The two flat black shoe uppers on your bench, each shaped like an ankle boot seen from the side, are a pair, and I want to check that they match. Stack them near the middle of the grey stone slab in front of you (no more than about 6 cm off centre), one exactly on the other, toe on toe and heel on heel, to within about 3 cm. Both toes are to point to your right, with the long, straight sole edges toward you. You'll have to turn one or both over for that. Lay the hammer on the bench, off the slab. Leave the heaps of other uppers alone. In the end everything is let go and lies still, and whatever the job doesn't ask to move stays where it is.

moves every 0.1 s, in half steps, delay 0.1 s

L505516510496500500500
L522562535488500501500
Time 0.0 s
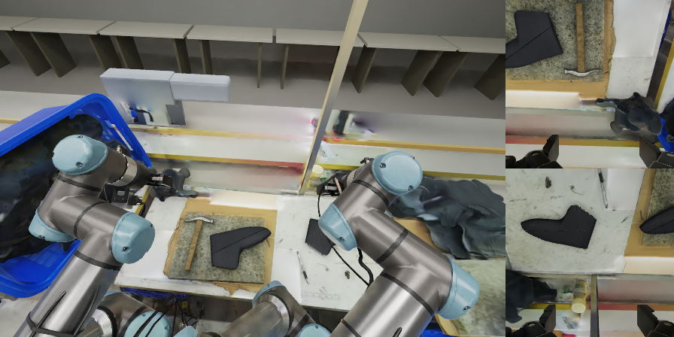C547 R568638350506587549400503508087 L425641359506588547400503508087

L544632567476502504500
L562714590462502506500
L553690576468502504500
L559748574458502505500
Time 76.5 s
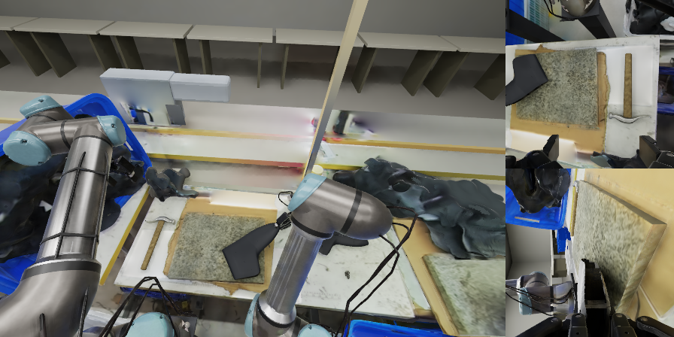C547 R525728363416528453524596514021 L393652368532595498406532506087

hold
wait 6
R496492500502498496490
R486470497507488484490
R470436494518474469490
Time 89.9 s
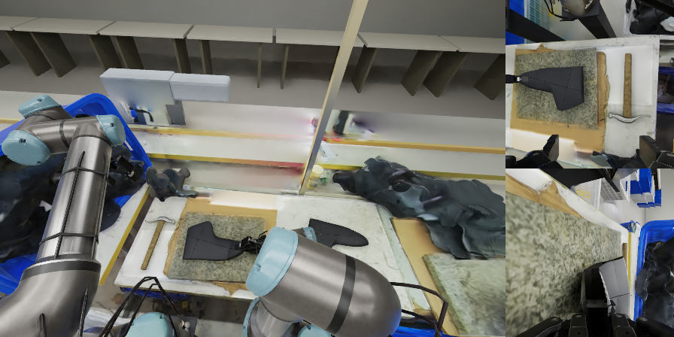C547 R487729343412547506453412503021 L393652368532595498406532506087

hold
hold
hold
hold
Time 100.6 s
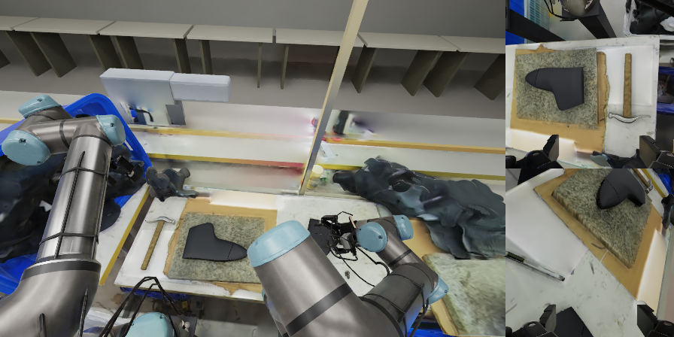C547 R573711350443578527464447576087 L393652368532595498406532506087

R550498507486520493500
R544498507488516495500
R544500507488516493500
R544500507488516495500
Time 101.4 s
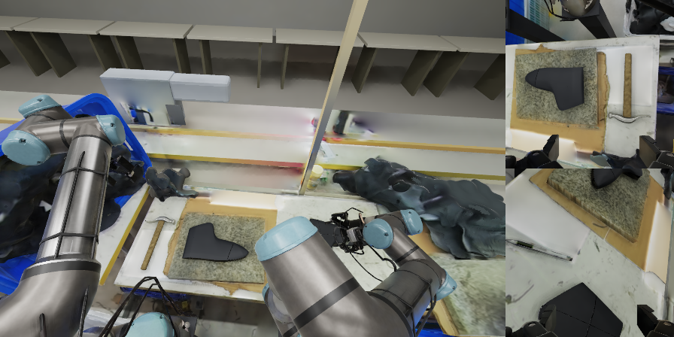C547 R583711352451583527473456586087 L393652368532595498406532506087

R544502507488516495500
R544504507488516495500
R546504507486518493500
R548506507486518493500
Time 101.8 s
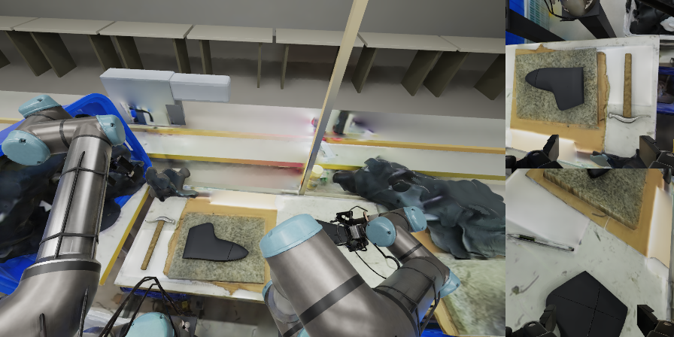C547 R589711353455586525478462590087 L393652368532595498406532506087

R550506509486520493500
R538504506490514495500
R538506508490514495500
R538506508490514495500
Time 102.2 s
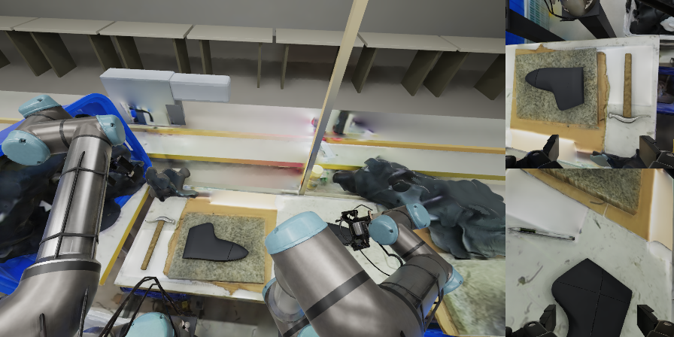C547 R595712353459588524484467593087 L393652368532595498406532506087

R542508509488516495500
R544508509486516493500
R542508509488516495500
R542510509488516493500
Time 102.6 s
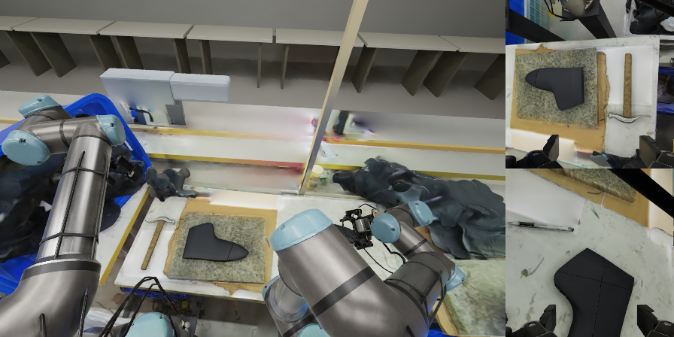C547 R599712354462590523489471595087 L393652368532595498406532506087

R544512509488516495500
R544514509486516493500
R546514509486518493500
R538512508488514495500
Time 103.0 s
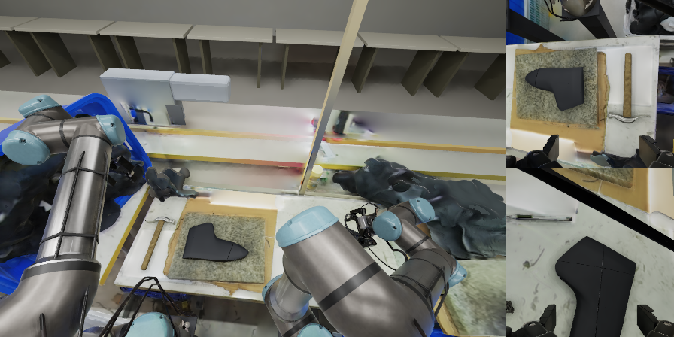C547 R605714355467592520495477597087 L393652368532595498406532506087

R538514508490514495500
R538516508490514495500
R540518509488516495500
R540518509488516495500
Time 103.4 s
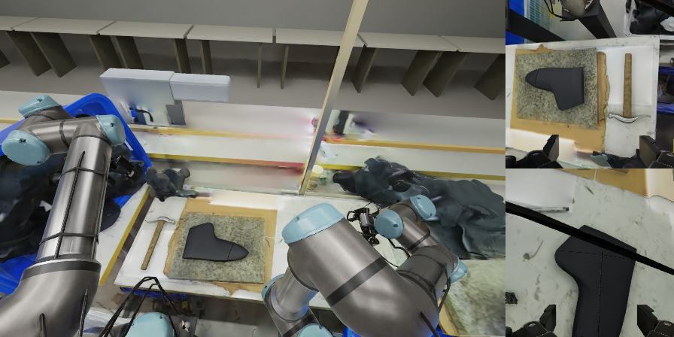C547 R610716356470594518501481598087 L393652368532595498406532506087

R540520509488516495500
R540522509488516495500
R539526511488516493500
R539526511488514493500
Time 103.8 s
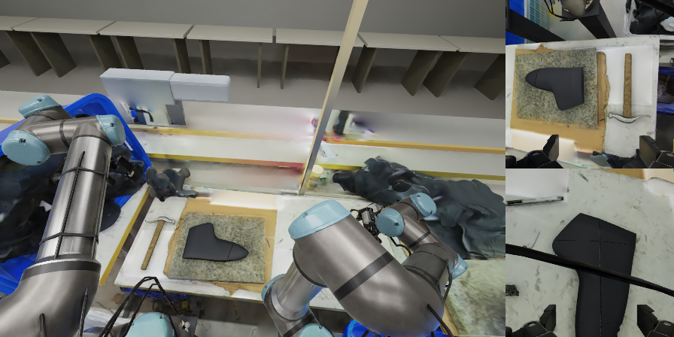C547 R614718357472595516507485599087 L393652368532595498406532506087

R539526511488514493500
R537528510488514495500
R537528510488514495500
R535528510490514495500
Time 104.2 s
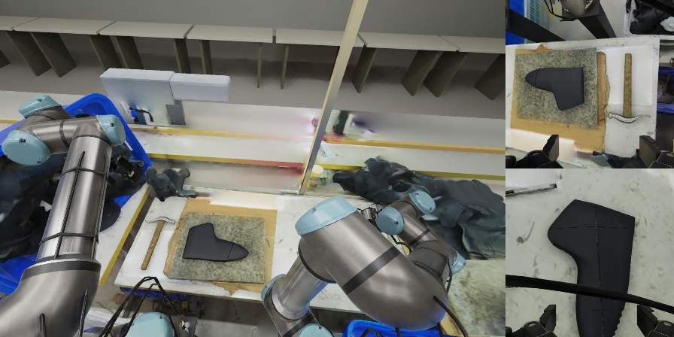C547 R619721358476596513512490599087 L393652368532595498406532506087

R534526508490514495500
R530524508492512495500
R526520508492510497500
R522518507494508498500
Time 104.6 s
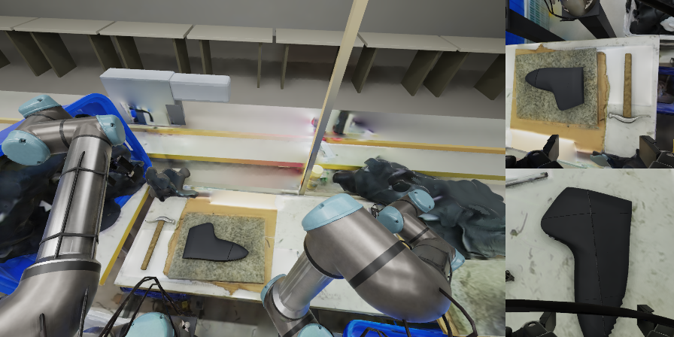C547 R623723359478597510518493598087 L393652368532595498406532506087

R520516505494508498500
R518516505494508498500
R518516505494508498500
R516514505494506498500
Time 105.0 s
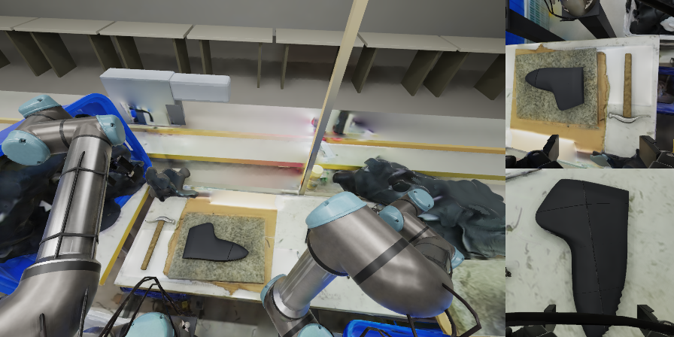C547 R626725359480598509521496598087 L393652368532595498406532506087

R516514505494506498500
R514512505496506498500
R512512505496504498500
R510510505
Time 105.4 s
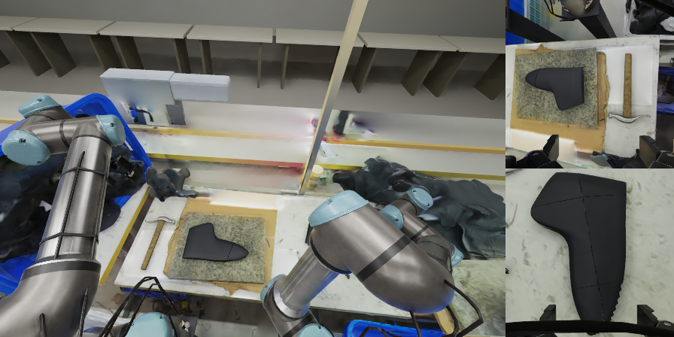C547 R628727360481598507524497597087 L393652368532595498406532506087

R508510505496504500500
R508508505
R508508503
R506508502498504500500
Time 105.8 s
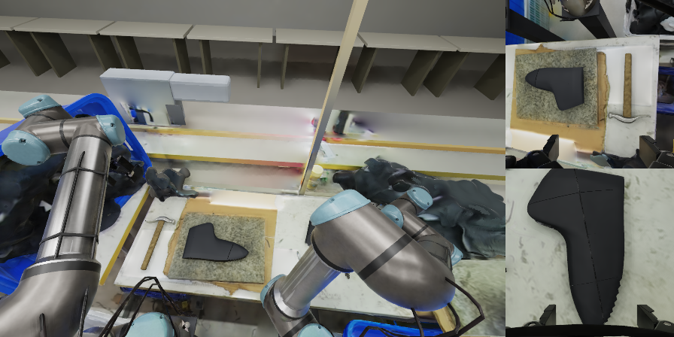C547 R629727360482598506525498597087 L393652368532595498406532506087

R506508502
R506508502
R506506502498502498500
R506506502
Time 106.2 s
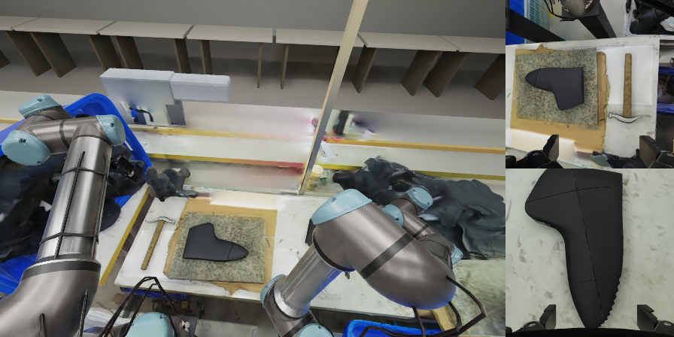C547 R630728360482598506526499597087 L393652368532595498406532506087

R506506502498502498500
R506508502
R506508502498502500500
R506508502498504500500
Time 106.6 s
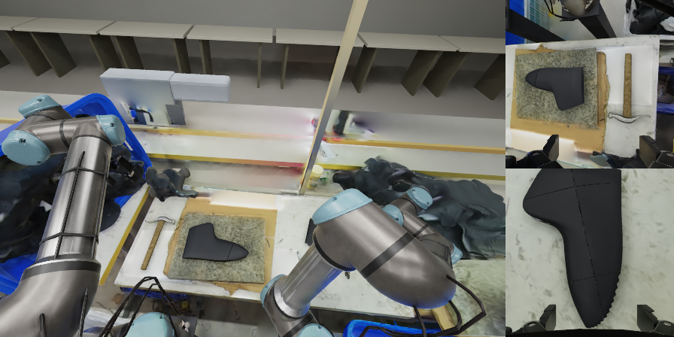C547 R631728360483598506527499596087 L393652368532595498406532506087

R504506502
R502504502
R500504502
hold
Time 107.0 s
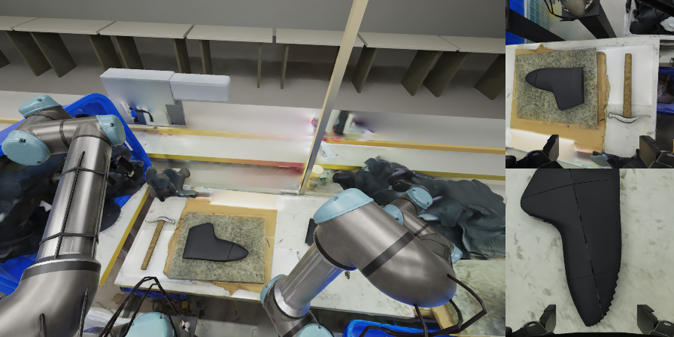C547 R631729361483598505528500596087 L393652368532595498406532506087

hold
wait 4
R498510500
R494522500
R492534497
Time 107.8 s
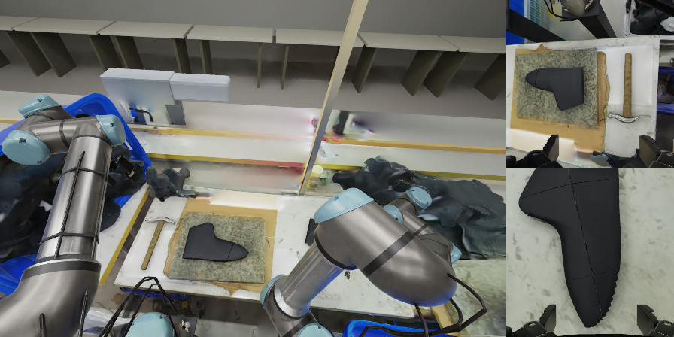C547 R631730361483598505528500596087 L393652368532595498406532506087

R488542497
R488546497
R488544497
R488542497
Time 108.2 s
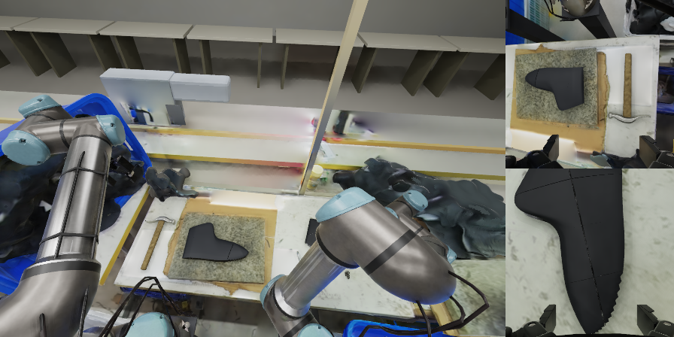C547 R630735361483598505528500596087 L393652368532595498406532506087

R490532497
R492530497
R492528499
R494528500
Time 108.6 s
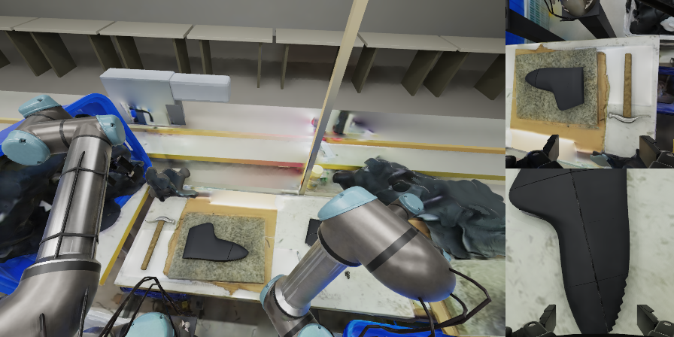C547 R629739361483598505528500596087 L393652368532595498406532506087

R494526500
R494526500
R494524500
R494522500
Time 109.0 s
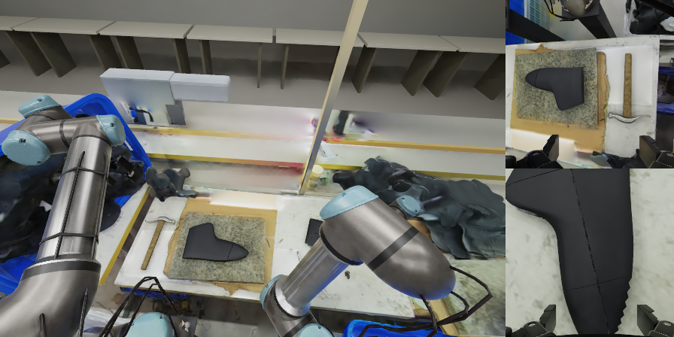C547 R628742361483598505528500596087 L393652368532595498406532506087

R494520500
R496518500
R496516502
R496514502
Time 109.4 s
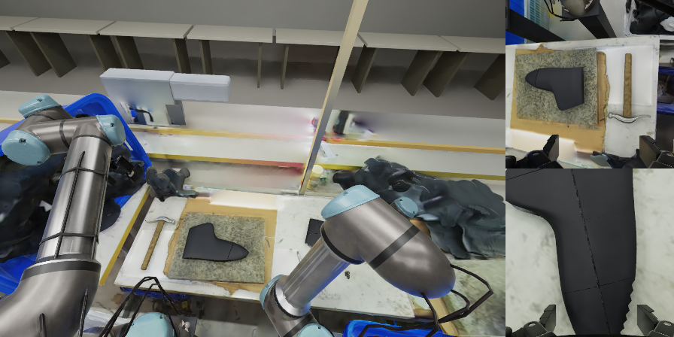C547 R628744361483598505528500596087 L393652368532595498406532506087

R496512500
R496512500
R496510500
R496510500
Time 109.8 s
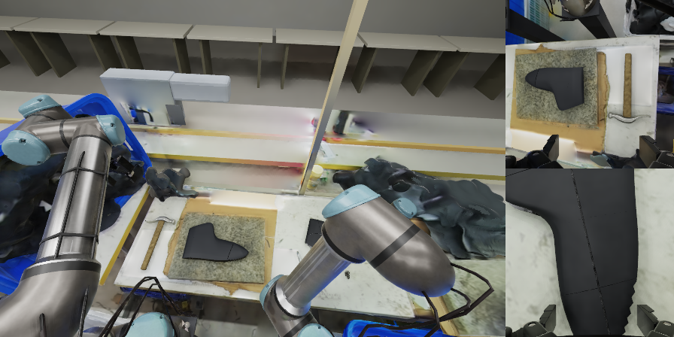C547 R628746361483598505528500596087 L393652368532595498406532506087

R496510500
R498510500
R498508500
R498508500
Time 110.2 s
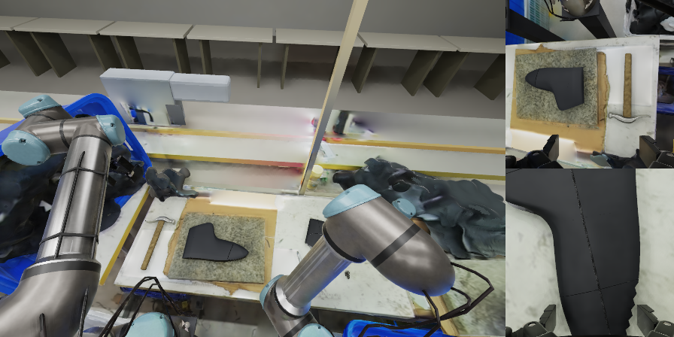C547 R627747361483598505528500596087 L393652368532595498406532506087

R498508500
R496508500
R496510500
R496510500
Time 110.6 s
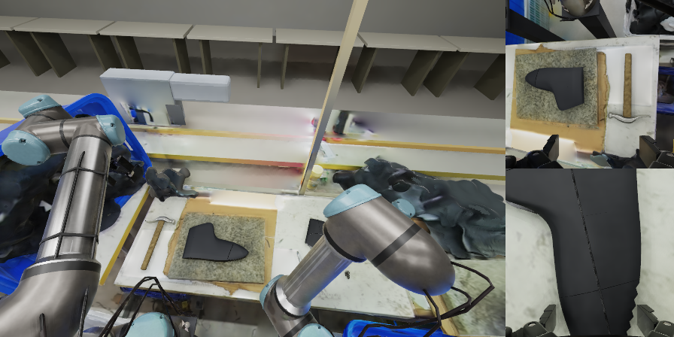C547 R627747361483598505528500596087 L393652368532595498406532506087

R496508500
R498504500
hold
hold
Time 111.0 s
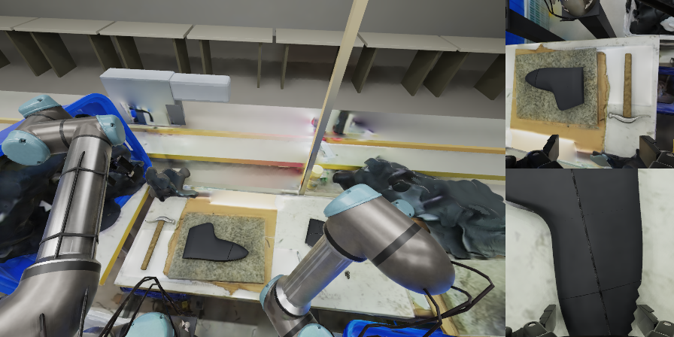C547 R627748361483598505528500596087 L393652368532595498406532506087

R498502500500498500460
R498500500500498500460
R498500500500498500460
hold
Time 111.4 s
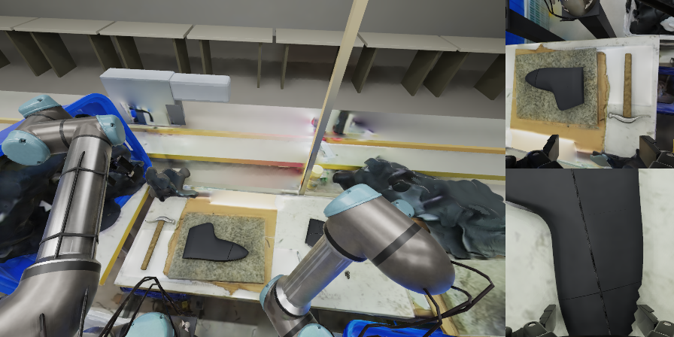C547 R627748361483598505528500596074 L393652368532595498406532506087

R500500500500500500460
R500498500500500500460
R502498500498500500460
R502498500498500500460
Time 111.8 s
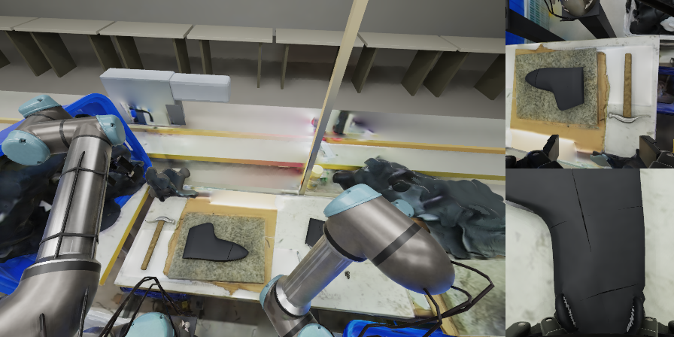C547 R627748361483598505527500596066 L393652368532595498406532506087

hold
hold
hold
hold
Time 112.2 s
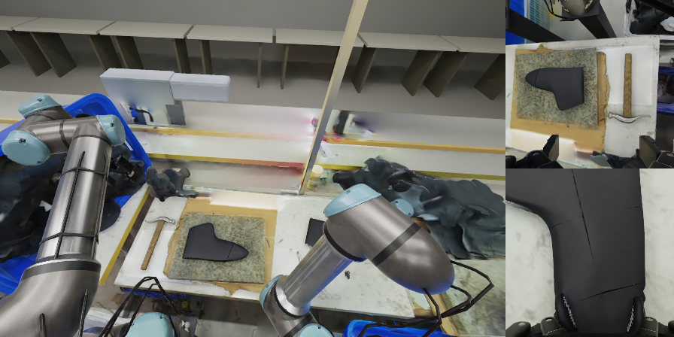C547 R627748361483598504528501596066 L393652368532595498406532506087

R496490504
R490480505
R490480505
R483478511
R477480517502502500490
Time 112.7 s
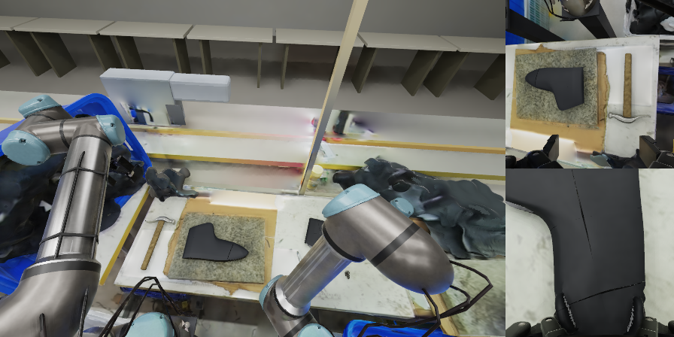C547 R626746361483598504528501596066 L393652368532595498406532506087

R471482520
R466484524502504500490
R462490526502506500490
R460492528500506500490
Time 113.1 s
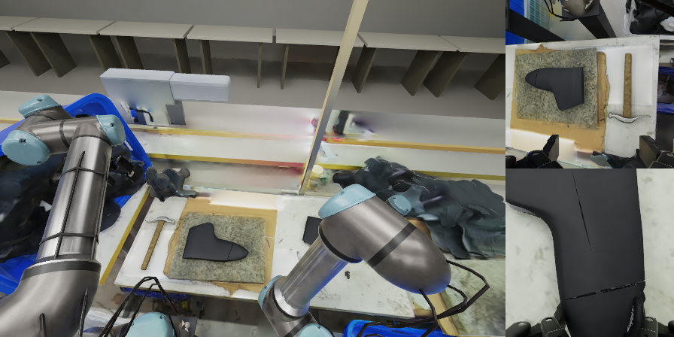C547 R623744364483598505529501596066 L393652368532595498406532506087

R458496529500506500490
R458496529500506500490
R466498524
R467498522502504500490
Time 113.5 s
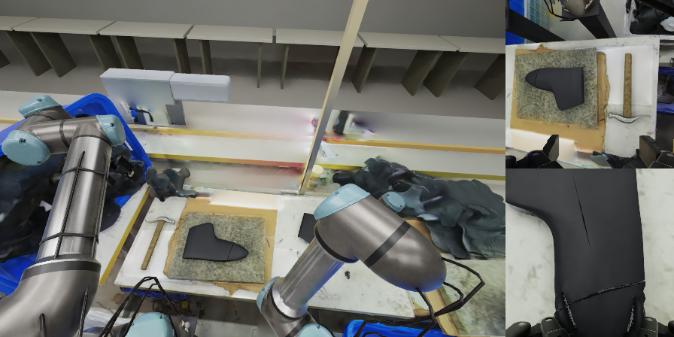C547 R618744368483598505531501595066 L393652368532595498406532506087

R466498524502506500490
R462498526
R460496528500506500490
R458496527
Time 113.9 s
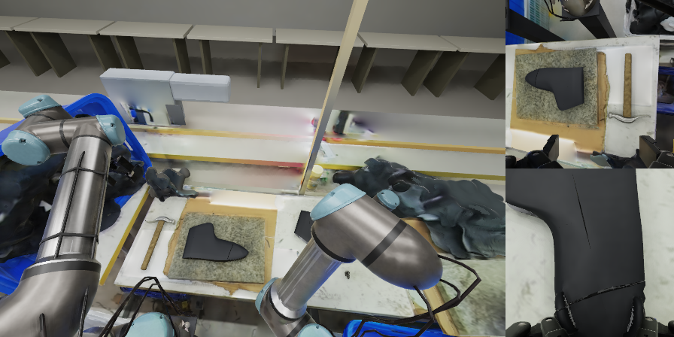C547 R614744371483598505534501594066 L393652368532595498406532506087

R467496522
R467496522500504500490
R469498522502506500490
R466498524
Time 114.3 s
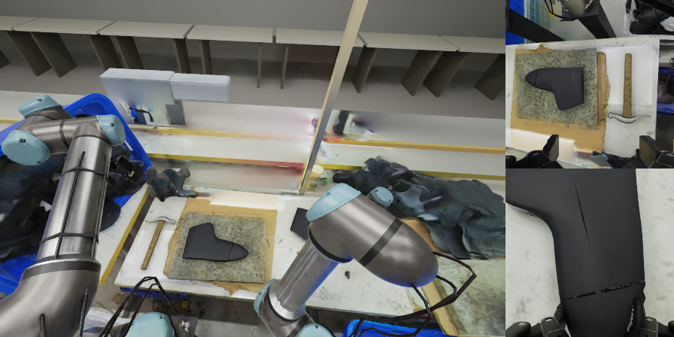C547 R610744373483598505535501594066 L393652368532595498406532506087

R466498524
R469498522500504500490
R471498520
R473498518500504500490
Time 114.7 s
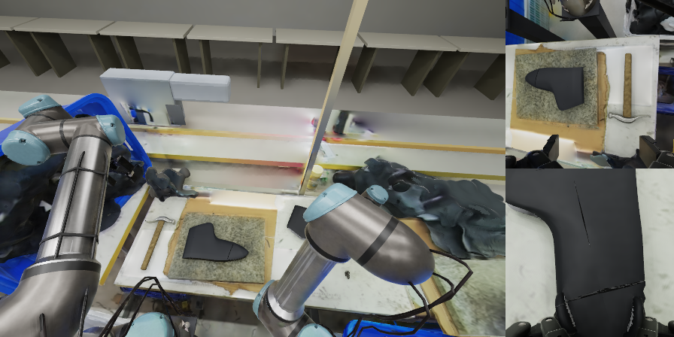C547 R606744376483598506537501593066 L393652368532595498406532506087

R477500517
R479502515
R481504513
R483506513
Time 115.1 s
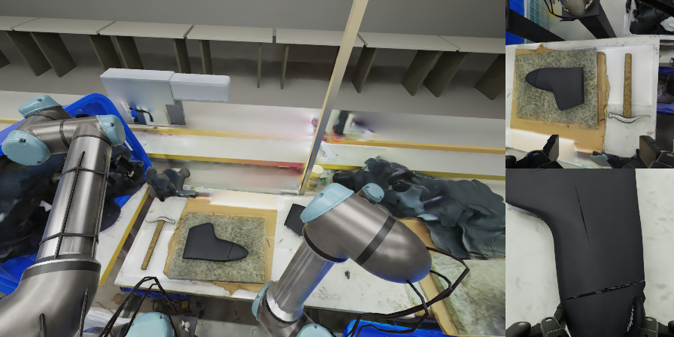C547 R604744378483598506538501592066 L393652368532595498406532506087

R483506511500502500490
R485506509
R485506509
R488504507
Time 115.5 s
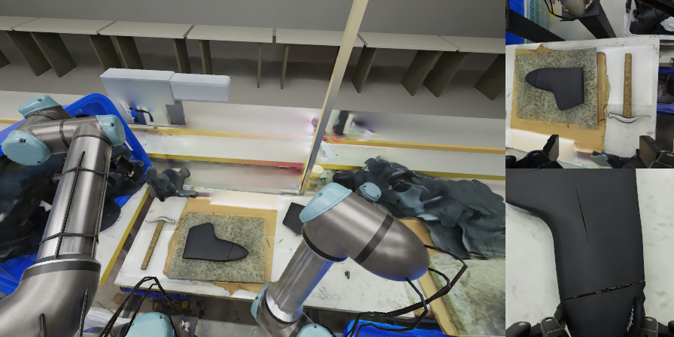C547 R602744379484598506539501592066 L393652368532595498406532506087

R490506505
R492506505
R494508504
R494508504
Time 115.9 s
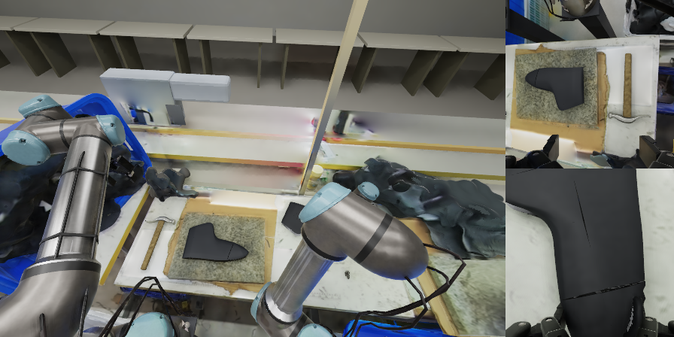C547 R601745380484598506539501592066 L393652368532595498406532506087

R494508502
R494508502
R494508502
R494508502
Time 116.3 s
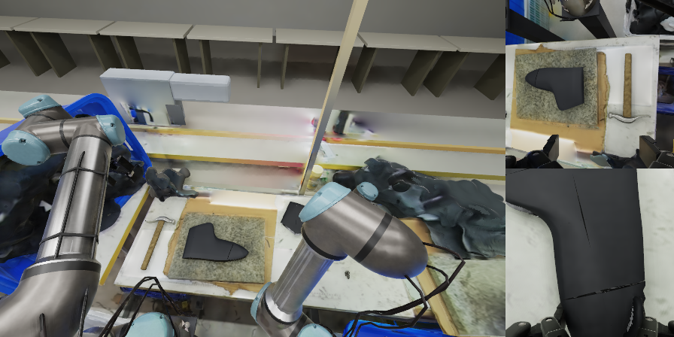C547 R600746380484598506539501592066 L393652368532595498406532506087

R494508502
R494508502
R494508502
R494508502
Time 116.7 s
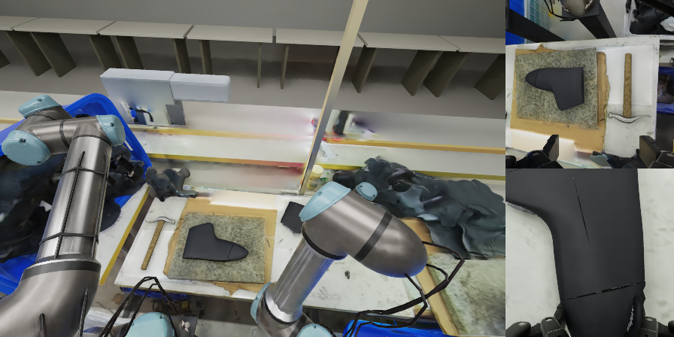C547 R600746380484598506539501592066 L393652368532595498406532506087

R494506502
R494504502
R496504500
R496502500
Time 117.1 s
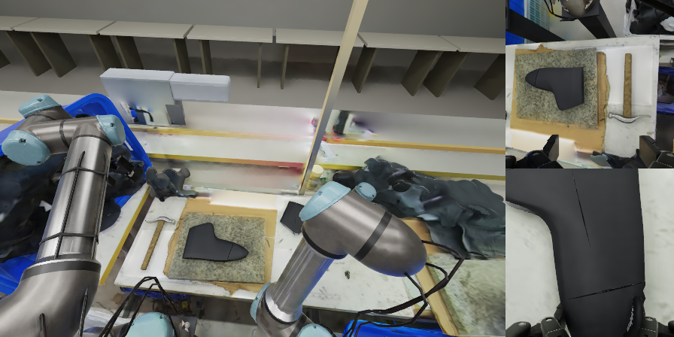C547 R599747381483598506539501592066 L393652368532595498406532506087

hold
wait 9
R502500500500502500521 L512504501500504500500
R502500500500502500521 L522506501502506500500
R502500500500502500521 L534510502502510498500
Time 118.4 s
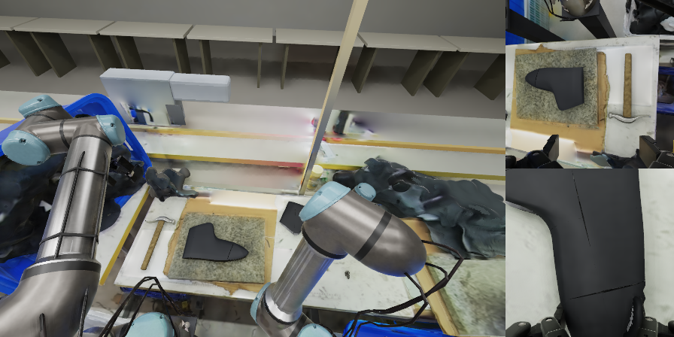C547 R599747381483598506539501592067 L394652368532595498406532507087

R502500500500500500521 L542510503504512498500
R500500500502500500519 L546512503504512498500
L548512503504514498500
L548512503504514498500
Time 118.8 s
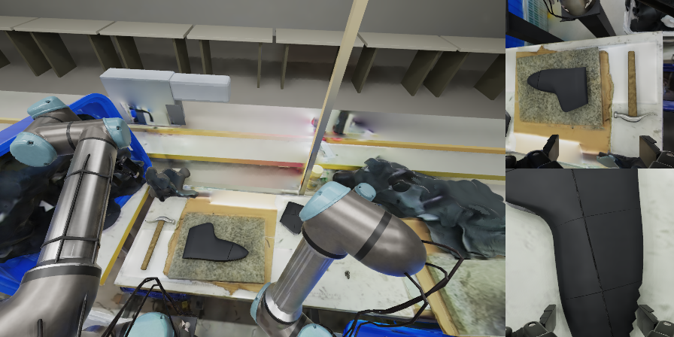C547 R599747381483598506539501592087 L398654368533594498406533511087

L544510503504512500500
L544510503504512500500
L544510503504512500500
L546512503504512500500
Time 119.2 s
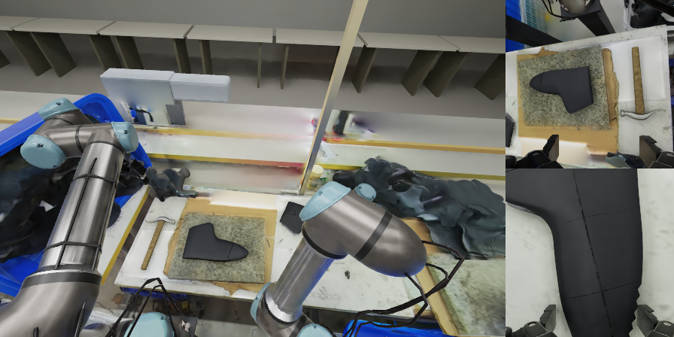C547 R599747381483598507539500592087 L404655369533594497407533517087

L546512503504512498500
R500498500 L548512503504512498500
L548512503504512498500
L550512503504514498500
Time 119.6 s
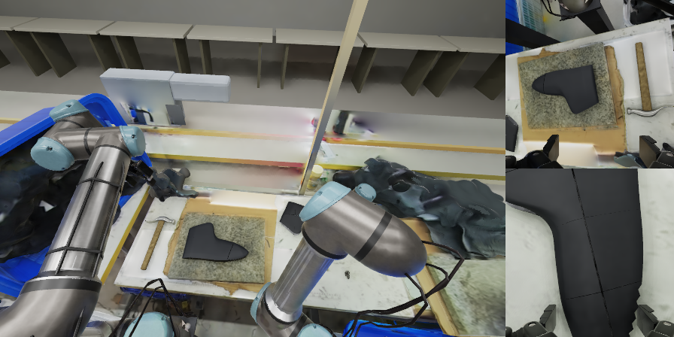C547 R599747381483598507539500592087 L410657369533594497408533523087

L544510503504512498500
L544510503504512500500
L544510503504512500500
L546512503504512500500
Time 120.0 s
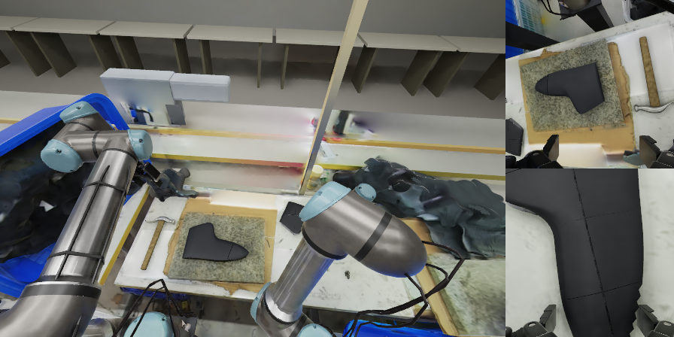C547 R599747381483598507539500592087 L414658369533594497409533527087

L546512503504512500500
L548512503504512498500
L548512503504514498500
R500498500 L548512503502514498500
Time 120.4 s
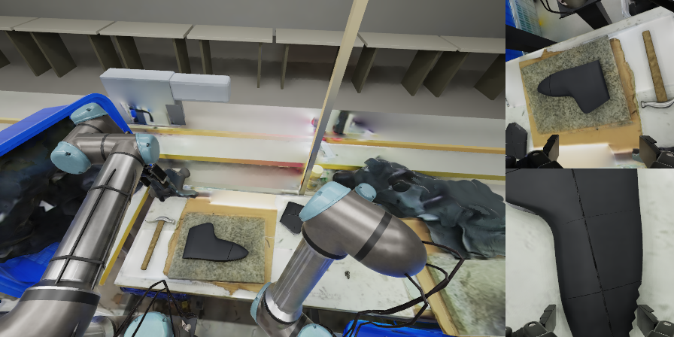C547 R599747381483598507539500592087 L420659370533594497411532532087

L544510503502512498500
R502494500498502500500 L544510503502512500500
R502488498498504502500 L544510503504512500500
R504482498498504504500 L546512503504512500500
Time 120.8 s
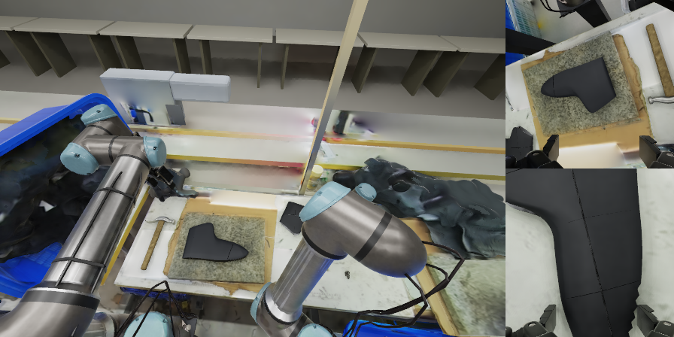C547 R599746381483598507540500592087 L425661370533594496413532537087

R504480498498506504500 L546512503504512498500
R506478496498506506500 L548512503504512498500
R506476496498506506500 L548512503504512498500
R506476496498506506500 L550512503504514498500
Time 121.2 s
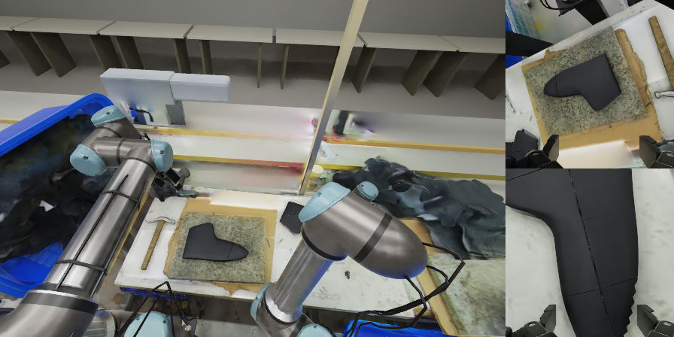C547 R600744380481598506542502591087 L432662371533594496415532543087

R504478496498506506500 L544512503504512500500
R504480498498506506500 L544512503504512500500
R504482498498504504500 L544512503504512500500
R504484498498504504500 L544512503504512500500
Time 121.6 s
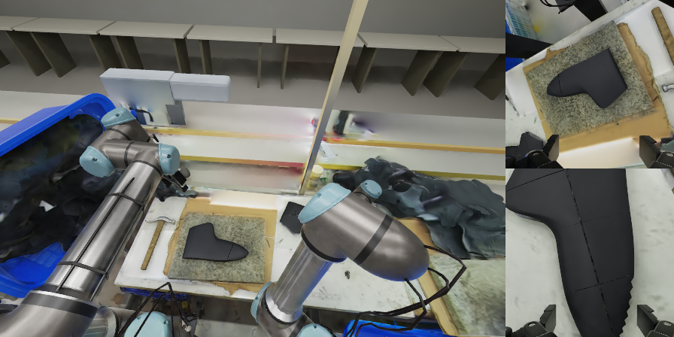C547 R600741380480598505544504590087 L436663371533594495418532547087

R504484498498504504500 L546512503504512498500
R504484498498504504500 L546512503504514498500
R504484498498506504500 L548512503504514498500
R504484498498506504500 L550512503504514498500
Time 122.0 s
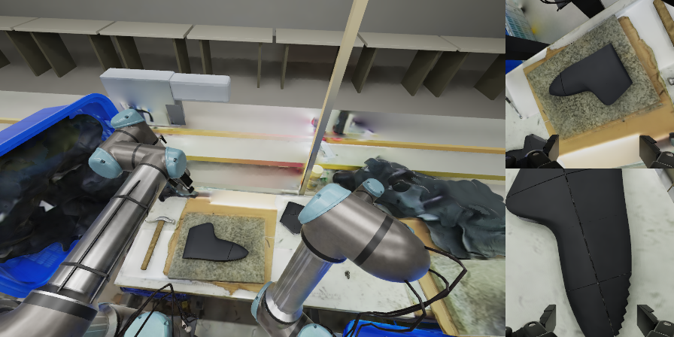C547 R601739380478597505545506589087 L442665371533594495420531552087

R504486498498504504500 L544510503502512498500
R504486498498504504500 L544510503502512500500
R504488498498504506500 L544512503502512500500
R504488498498506506500 L546514503504512500500
